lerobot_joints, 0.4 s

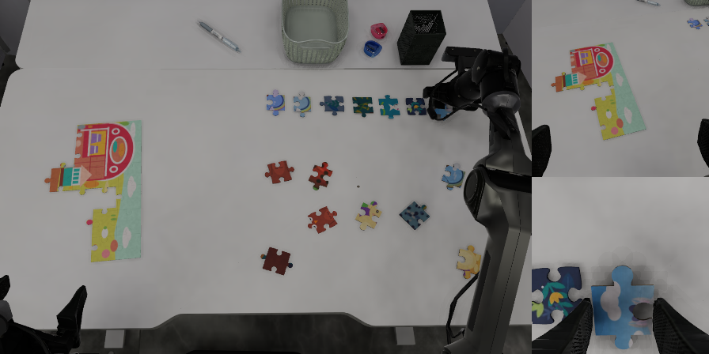R joints -11 154 -141 3 63 -10, 582 -401 32, 32 1 -95, -4 -100 -2, 40. L joints -4 -2 -28 -2 64 3, 101 297 246, 84 -6 -53, -9 -100 -2, 100. Camera -5 0 863, 42 0 -91, 3 -100 2
{"right_j1.pos": -11.2, "right_j2.pos": 153.7, "right_j3.pos": -140.6, "right_j4.pos": 3.4, "right_j5.pos": 63.5, "right_j6.pos": -9.7, "right_grip.pos": 41, "left_j1.pos": -3.7, "left_j2.pos": -2.4, "left_j3.pos": -27.5, "left_j4.pos": -1.8, "left_j5.pos": 64.4, "left_j6.pos": 3.3, "left_grip.pos": 100}

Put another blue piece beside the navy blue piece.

{"right_j1.pos": -11.7, "right_j2.pos": 157.6, "right_j3.pos": -142.9, "right_j4.pos": 4.0, "right_j5.pos": 60.2, "right_j6.pos": -15.5, "right_grip.pos": 36, "left_j1.pos": -3.7, "left_j2.pos": -2.4, "left_j3.pos": -27.5, "left_j4.pos": -1.8, "left_j5.pos": 64.4, "left_j6.pos": 3.3, "left_grip.pos": 100}
